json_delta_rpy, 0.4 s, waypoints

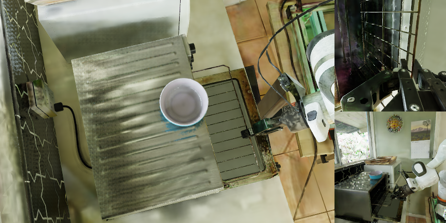R 393 263 149, 84 10 -54, -53 -7 -84, 14. Camera 636 445 1153, -3 -26 -96, -99 12 0

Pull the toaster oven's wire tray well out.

{"arm": {"position": {"x": 2.7, "y": 0.4, "z": 0.7}, "rotation": {"roll": 0.0, "pitch": -0.1, "yaw": -0.7}, "grip": 0.40}}
